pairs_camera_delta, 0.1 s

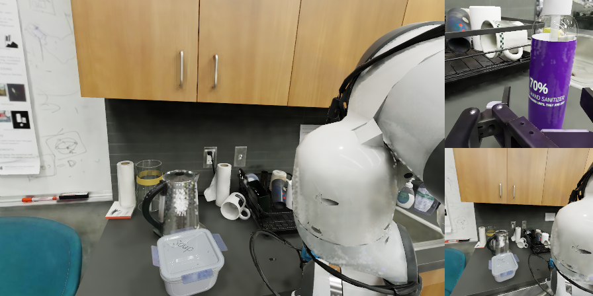R 324 327 675, 39 -13 91, 91 16 -37, 75. Camera 670, 6 -96 -26

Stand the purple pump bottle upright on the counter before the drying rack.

position x=-1 y=-26 z=-27 rotation rx=-2.0 ry=+0.5 rz=+0.1 grip=-1
